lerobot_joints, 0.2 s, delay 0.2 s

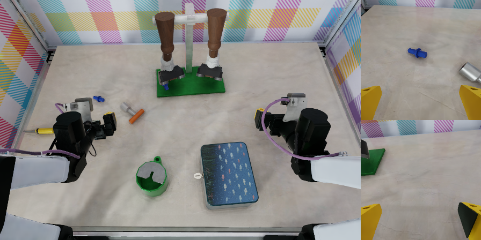R joints 1 91 22 43 -4 3, 384 -292 68, 90 7 -43, 4 -100 -7, 94. L joints -4 92 23 41 -8 -6, 381 296 53, 88 7 -48, 9 -100 2, 94. Camera 1 -3 701, 49 2 -87, 0 -100 -2
{"right_j1.pos": 1.4, "right_j2.pos": 90.5, "right_j3.pos": 22.2, "right_j4.pos": 42.9, "right_j5.pos": -3.7, "right_j6.pos": 3.0, "right_grip.pos": 100, "left_j1.pos": -4.5, "left_j2.pos": 92.1, "left_j3.pos": 22.8, "left_j4.pos": 40.7, "left_j5.pos": -8.1, "left_j6.pos": -5.9, "left_grip.pos": 100}

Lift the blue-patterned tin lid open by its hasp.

{"right_j1.pos": 1.4, "right_j2.pos": 90.5, "right_j3.pos": 22.2, "right_j4.pos": 42.9, "right_j5.pos": -3.7, "right_j6.pos": 3.0, "right_grip.pos": 100, "left_j1.pos": -6.4, "left_j2.pos": 79.8, "left_j3.pos": 24.9, "left_j4.pos": 25.4, "left_j5.pos": -4.8, "left_j6.pos": -3.2, "left_grip.pos": 50}
